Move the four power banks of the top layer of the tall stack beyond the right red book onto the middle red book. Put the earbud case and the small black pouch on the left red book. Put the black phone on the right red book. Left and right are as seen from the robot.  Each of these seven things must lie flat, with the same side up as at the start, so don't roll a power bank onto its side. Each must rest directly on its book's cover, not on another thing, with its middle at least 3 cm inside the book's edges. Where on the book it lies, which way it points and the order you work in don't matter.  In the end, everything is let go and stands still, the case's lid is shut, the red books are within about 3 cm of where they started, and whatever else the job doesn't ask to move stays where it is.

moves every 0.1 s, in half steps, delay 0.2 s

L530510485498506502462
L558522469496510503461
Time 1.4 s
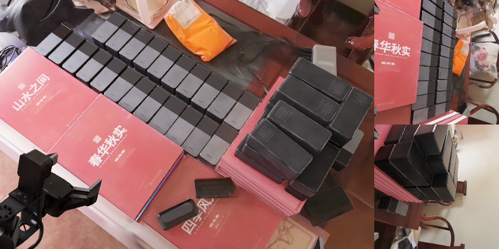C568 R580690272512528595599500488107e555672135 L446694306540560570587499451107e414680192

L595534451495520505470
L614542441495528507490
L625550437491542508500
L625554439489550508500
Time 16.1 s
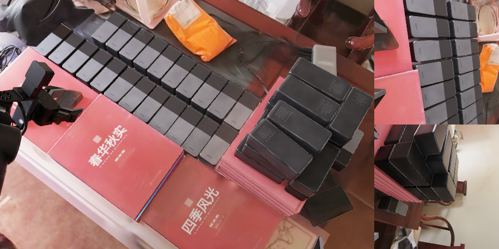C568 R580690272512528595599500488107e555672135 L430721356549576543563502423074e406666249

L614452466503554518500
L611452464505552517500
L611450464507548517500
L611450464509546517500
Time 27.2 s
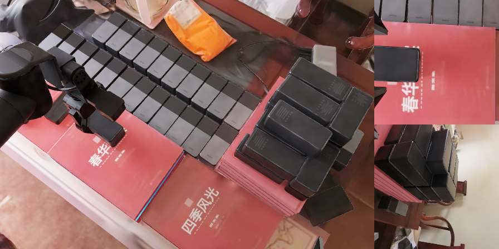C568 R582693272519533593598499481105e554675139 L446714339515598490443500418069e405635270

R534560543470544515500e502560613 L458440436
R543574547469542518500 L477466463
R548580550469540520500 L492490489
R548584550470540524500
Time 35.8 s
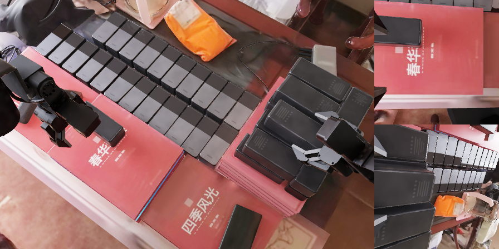C568 R562684322459566562557466575075e620642211 L437703328514598490443500418069e392629260

R494504489
R492506489
R494506491
R497506494
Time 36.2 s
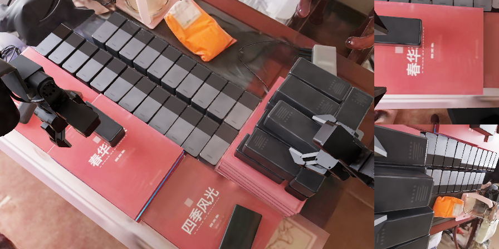C568 R561684320459566563557465574075e620642211 L437703328514598490443500418069e392629260

R497504494
R497504494
R497504496
R497504496
R499504496
R499504496
R497504496
R497504494
R499504496
R497504496
R497504496
R494500499484504513500
R490498502468506526500
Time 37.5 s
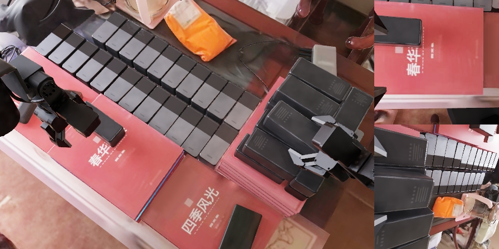C568 R561684320459566563557465574075e620643212 L437703328514598490443500418069e392629260

R489490508464506529500
R492486512464508529500
R496488511483506517460
R501494508499502504460
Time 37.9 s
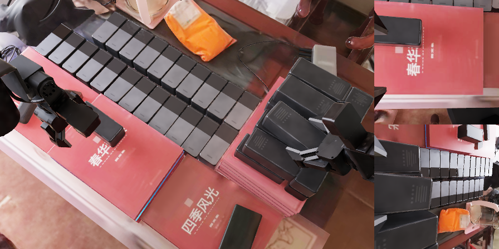C568 R558683320447571546565498576075e617642217 L437703328514598490443500417069e392629260

R500500498500500500460
R499502496498500500460
R493482495498498500460
R489462496498498500460
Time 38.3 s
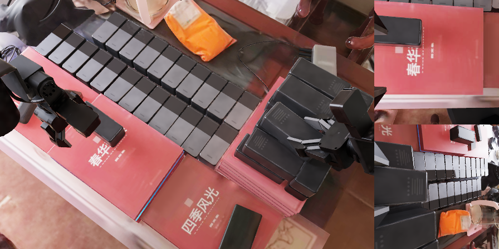C568 R559682321447570547566499575055e616642219 L437703328514598490443500417069e392629260

R445454487502494500490
R405450480504492501490
R375468471503490504490
R376482475504494501490e446542540
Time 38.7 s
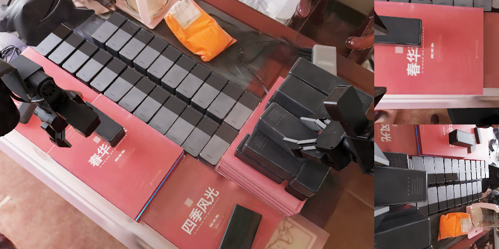C568 R549677318446572544564501577054e613643223 L437703328514598490443500417069e392629260

R374504478502494502490e436550540
R371516480501494504490
R377532483
R379542485501494504490
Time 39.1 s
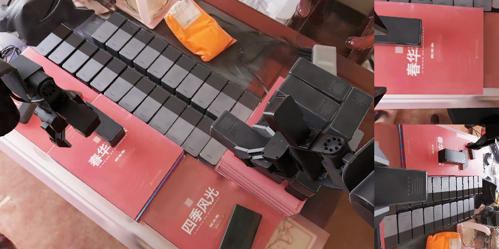C568 R524678314446572543562500578054e602651230 L437703328514598490443500417069e392629260

R386556488
R391564491
R391570493500496502490
R395574492e442518514
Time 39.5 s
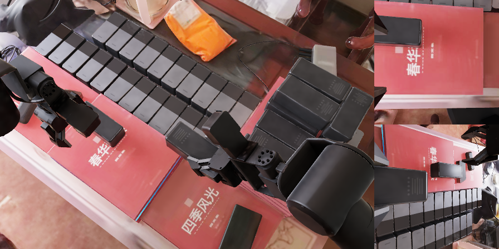C568 R501690312444571543561500580054e587659235 L437703328514598490443500417069e392629260

R404580495500494500490e443514512
R408586498500492500490
R430582496
R454578492
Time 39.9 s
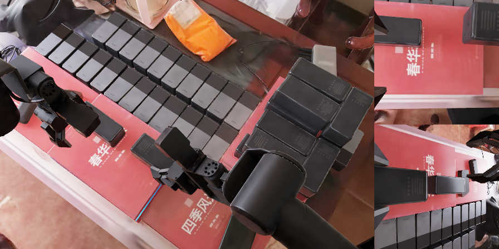C568 R481707312443571541558499581054e575664236 L437703328514598490443500417069e392629260

R482556499
R489536498
R494514501e503494506
R494504499e506490509
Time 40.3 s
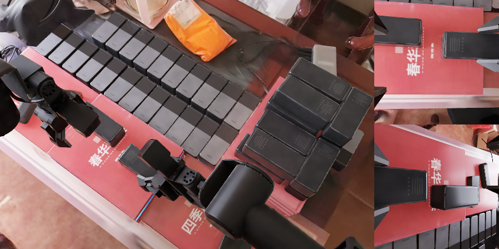C568 R476720311443571540557500582054e569666236 L437703328514598490443500417069e392629260

R498500502500498500514
R500500502500498500509
R516476489500498500507
R534450476
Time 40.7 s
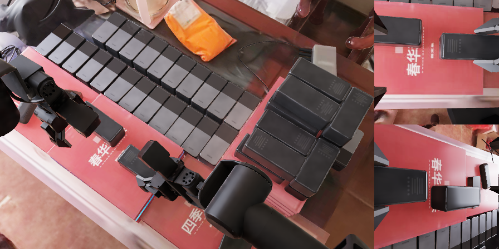C568 R475720311442571540557500582062e571665236 L437703328514598490443500417069e392629260

R524460488
R506484499
hold
hold
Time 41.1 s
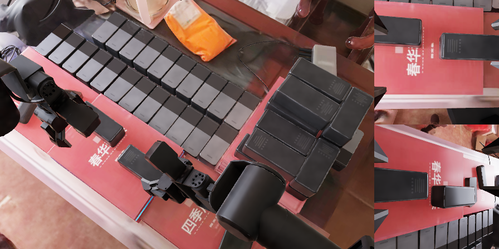C568 R480714309441571540556500583062e576665236 L437703328514598490443500417069e392629260

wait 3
R528484507502500498512
R556466517504500497512
R589442533507500495508
R606432538509498494500
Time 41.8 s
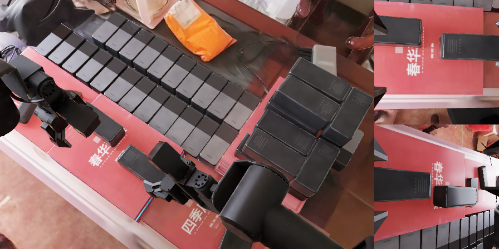C568 R485711309442571540556499583072e580662236 L437703328514598490443500417069e392629260

R614424545511498494500
R614426545513500494500
R614426545513502494500
R616428545513502494500
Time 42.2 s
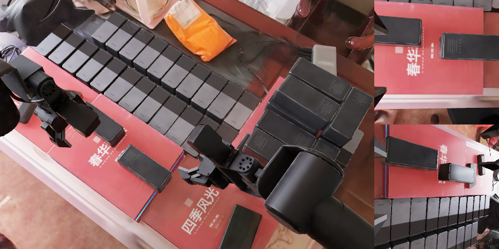C568 R507698316445571543555492583074e595653235 L437703328514598490443500417069e392629260

R616428545513502494500
R617430542513502494500
R617430542515504493500e547464469
R619432542515504493500e541470468
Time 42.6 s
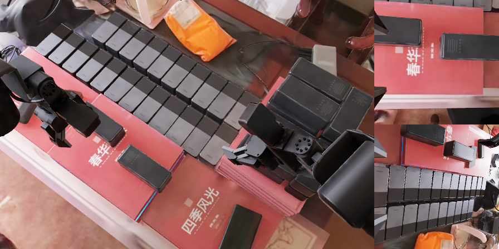C568 R531685324448570549555483582074e607643230 L437703328514598490443500417069e392629260

R618436536513506494500
R624438537513508492500
R616444534513506492500
R611452533513508492500
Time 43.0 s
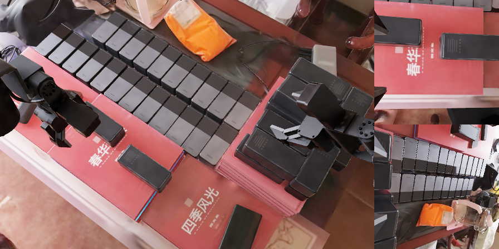C568 R556672331453568557556473578074e615637224 L437703328514598490443500417069e392629260

R563490521507506495500
R519522513
R497524505
R500512502
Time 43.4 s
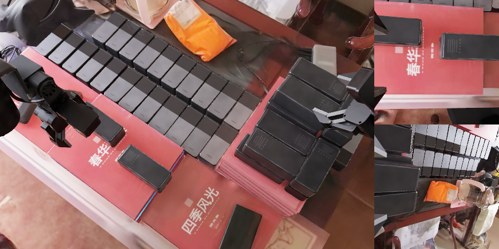C568 R570669336458566563558466574074e618633221 L437703328514598490443500417069e392629260

hold
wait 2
R497516505
R495534505
R494548503
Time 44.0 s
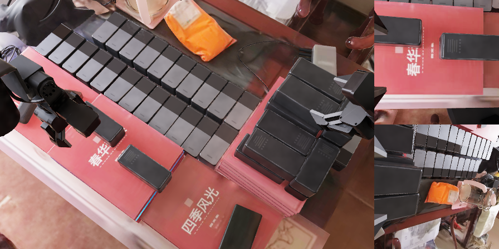C568 R570671337458566563558466574074e618635222 L437703328514598490443500417069e392629260

R497550505500498498500
R498548502
R498548500
R495528493
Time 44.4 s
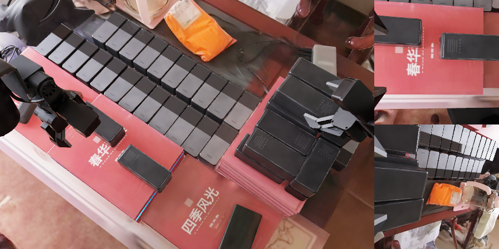C568 R569680338458566562557465575074e616638222 L437703328514598490443500418069e392629260

R489512486
R486512476
R485514474
R491510483
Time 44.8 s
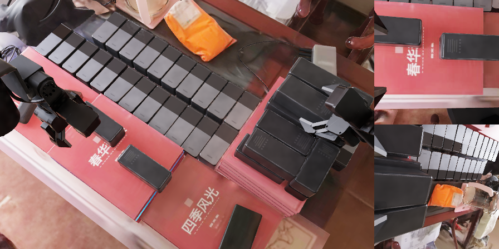C568 R567683336459566563557464574075e616639221 L437703328514598490443500418069e392629260

R494508491
R497506494
R495506495
R495506495
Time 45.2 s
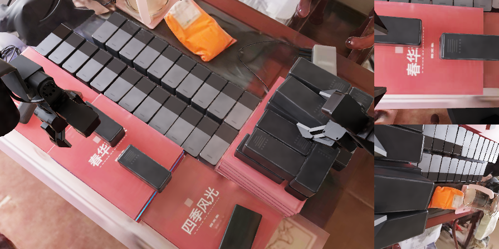C568 R566683335459566563557464574075e616639221 L437703328514598490443500418069e392629260

R497506494
R497506494
R497506494
R495506495
R495506495
R497506496
R497506496
R497506496
R494502501482506513500
R491498504466514526500
R490488512465516531500
R493480516469516530500
R499484514485510517460
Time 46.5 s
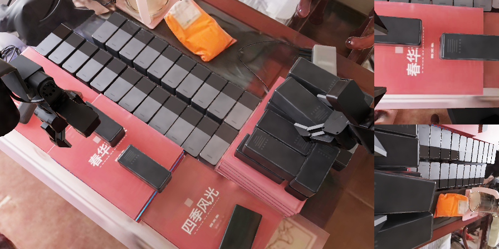C568 R564684334452571552566490574075e614639225 L437703328514598490443500417069e392629260

R504488511499504504460
R501494504500500500460
R498496502500500500460
R483472507502500500460
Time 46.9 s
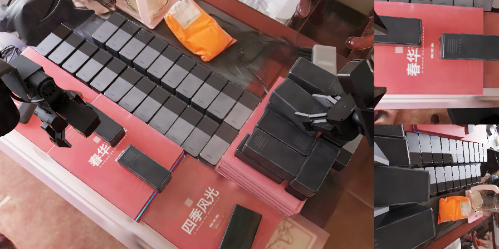C568 R564683336449571549570500572055e611638229 L437703328514598490443500417069e392629260

R470446511502498500460
R427440489502494502490
R399442469506494501490
R381468446504490501490
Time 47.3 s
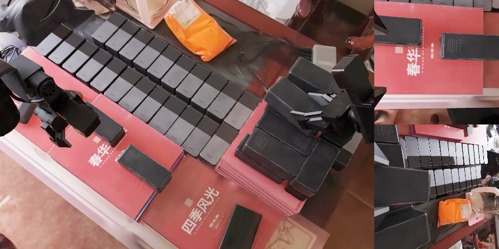C568 R558678335450572548570501572055e610638230 L437703328514598490443500417069e392629260

R383486437504490501490e474548503
R385500433504492501490e466558502
R383504433505492503490
R385512435503492504490
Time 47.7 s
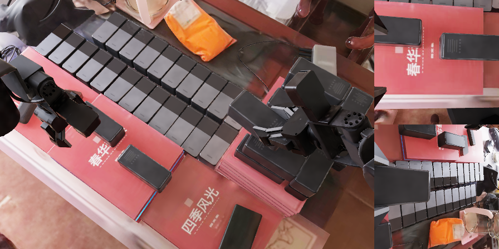C568 R534677321447572545565500576055e605645232 L437703328514598490443500417069e392629260

R385516437503492504490
R384520439502492502490
R384524441502492502490
R381530448503492504490
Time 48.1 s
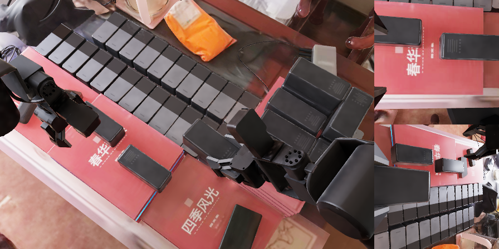C568 R511683307445572543561500579055e595656232 L437703328514598490443500417069e392629260

R379540450501494504490e441530508
R380548462500496502490e442518514
R384554476502496500490
R393570491
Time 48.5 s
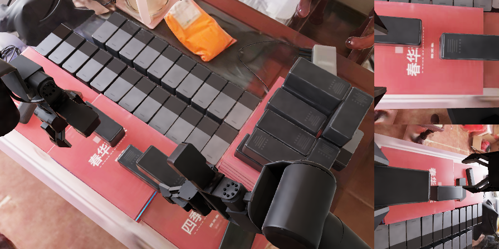C568 R486692297443571540558501581055e581664234 L437703328514598490443500417069e392629260

R400584497500496502490
R436592503
R465590506
R489566506
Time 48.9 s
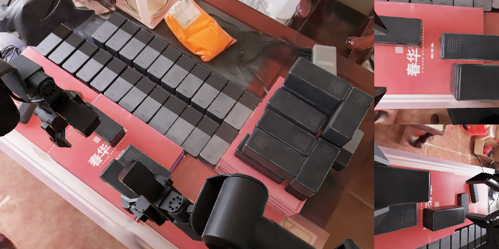C568 R467709296441571539556501583055e570668234 L437703328514598490443500417069e392629260

R494540503
R495514507
R497504507
R497494507502502502514e506488511
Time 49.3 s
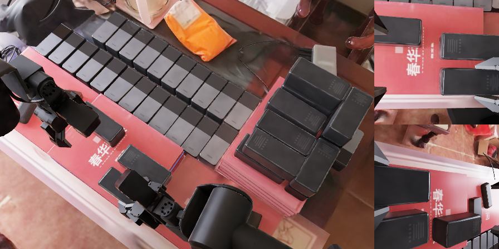C568 R466721296442572539556500583055e568670233 L437703328514598490443500417069e392629260

R499494506502502502509e508486513
R518468499504500499507
R538448485
R525456493
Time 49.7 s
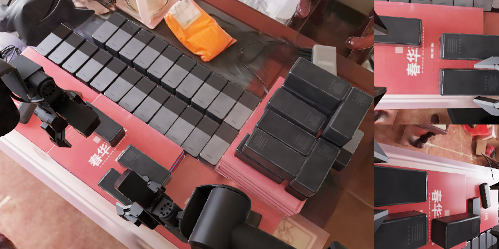C568 R467720294442571539556501583063e569669234 L437703328514598490443500417069e392629260

R509482506
R503496506
R503496506
R503496506
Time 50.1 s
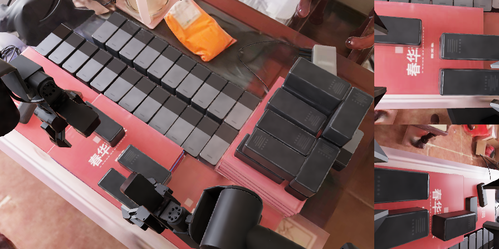C568 R469714293442571540556500583063e573668233 L437703328514598490443500417069e392629260

R503496506
R503496506
R503496506
R503498506
R503498504
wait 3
R525488516500500500516
R548476530500500502516
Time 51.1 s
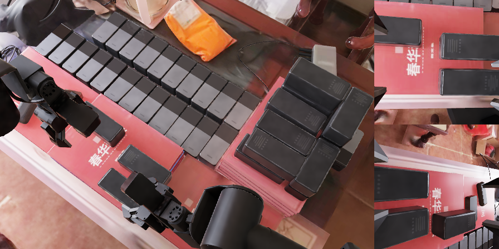C568 R470714294442571540557500582063e575667234 L437703328514598490443500417069e392629260

R578458553502502502511
R594448561
R608444568502504500500
R607444566
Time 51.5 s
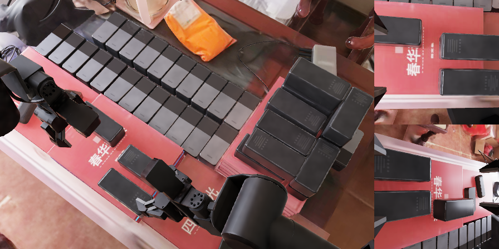C568 R484707302441570540556501583079e583662235 L437703328514598490443500417069e392629260

R607444566502504500500
R610444568
R611446566502504498500
R611444568502506498500e536458498
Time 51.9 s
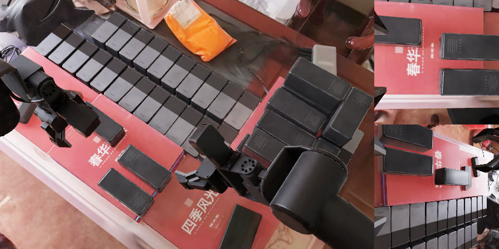C568 R506696314441570540557501582079e595652235 L437703328514598490443500417069e392629260

R611444566e532460496
R612448561500506500500
R614446561502506498500
R612446561
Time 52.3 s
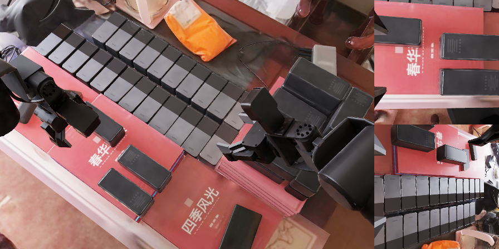C568 R528686326443571541560501580079e603642235 L437703328514598490443500417069e392629260

R614450559502504498500
R616452559500506498500
R616452559
R618454558502506500500e493468516
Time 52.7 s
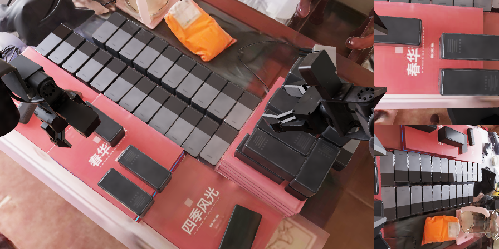C568 R551675338444571542561501579079e606633236 L437703328514598490443500417069e392629260

R609462554502506500500e483476521
R596468550
R553496533
R515528518
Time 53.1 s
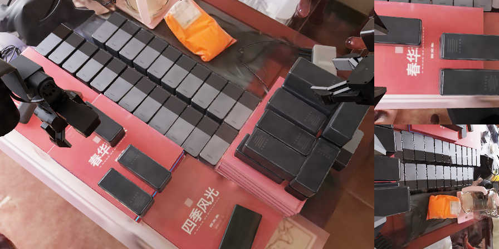C568 R574667349444570544563500578079e605627239 L437703328514598490443500417069e392629260

R495528505
R500516500
R502504502
hold
